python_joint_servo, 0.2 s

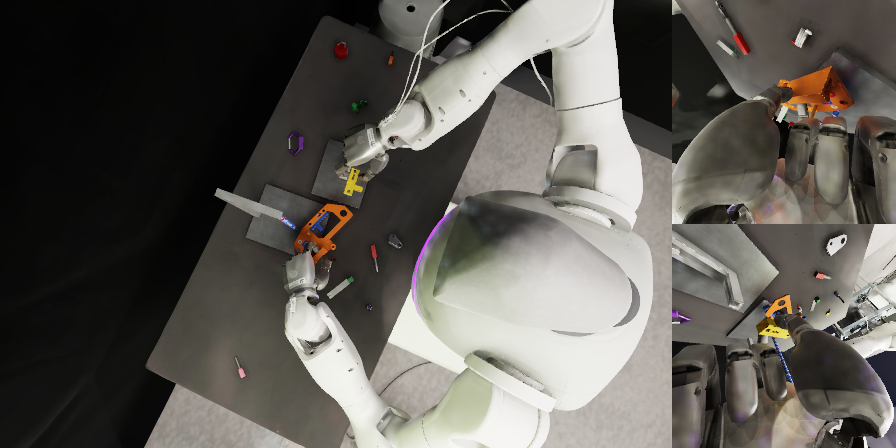R joints 126 -46 -61 116 -68 -16 -10, 400 -106 155, -3 33 -94, -99 -12 -1, 20, tips -50 -73 198, -48 -99 197, -29 -70 100, -9 -76 95, 8 -85 85. L joints 17 -46 60 102 -124 27 15, 390 114 85, -15 -45 -88, 95 -31 -1, 14, tips -43 85 191, -41 107 191, -23 78 97, -4 79 90, 17 85 83. Camera 347 107 1089, 4 -9 -100, -90 -44 0
right.servo_j([2.196, -0.797, -1.067, 2.021, -1.184, -0.281, -0.168])
right.gripper.move(0.020)
right.move_thumb(-0.050, -0.073, 0.198)
right.move_index(-0.048, -0.099, 0.197)
right.move_middle(-0.029, -0.070, 0.100)
right.move_ring(-0.009, -0.076, 0.095)
right.move_little(0.008, -0.085, 0.085)
left.servo_j([0.297, -0.805, 1.052, 1.785, -2.165, 0.476, 0.261])
left.gripper.move(0.014)
left.move_thumb(-0.043, 0.085, 0.191)
left.move_index(-0.041, 0.107, 0.191)
left.move_middle(-0.023, 0.078, 0.097)
left.move_ring(-0.004, 0.079, 0.090)
left.move_little(0.017, 0.085, 0.083)

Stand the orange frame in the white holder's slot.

right.servo_j([1.999, -0.672, -0.876, 1.881, -1.188, -0.247, -0.229])
right.gripper.move(0.000)
left.gripper.move(0.000)
left.move_index(-0.041, 0.106, 0.191)
